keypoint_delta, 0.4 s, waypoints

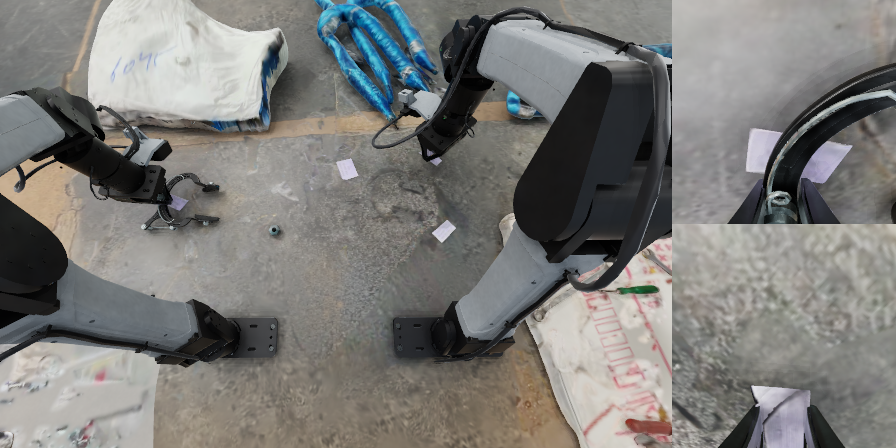R 203 497 317, 0 100 -3, 76 3 65, 22. L -371 514 217, 4 100 -1, 99 -4 -10, 16. Camera 546, 0 95 30, 100 0 0

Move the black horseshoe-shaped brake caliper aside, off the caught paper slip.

R365480479510500546481498507 L510471476481501504514499500
